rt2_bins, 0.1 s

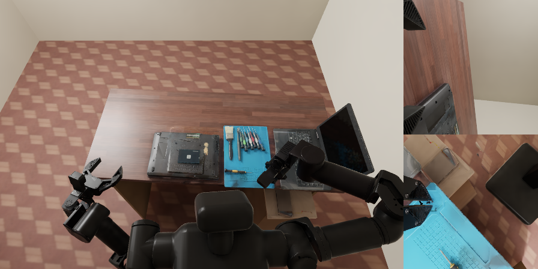R 317 -257 38, 1 0 -100, 71 70 1, 6. L 378 438 122, 90 -36 -25, -38 -93 -1, 103. Camera -91 44 1098, 52 0 -85, -1 -100 -1

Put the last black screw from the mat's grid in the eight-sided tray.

0 127 127 126 128 129 126 255 128 128 128 128 128 128 0
